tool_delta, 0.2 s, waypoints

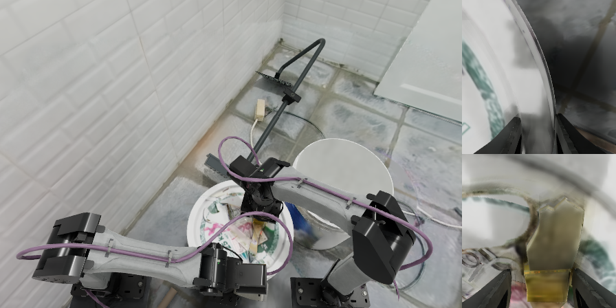R 94 774 291, 3 100 2, 96 -2 -27, 45. L 15 788 116, 18 98 10, -18 13 -97, 24. Camera 1077, 1 84 55, 100 -2 0

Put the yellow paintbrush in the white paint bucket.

R496506506498499500501 L500500500500500500476
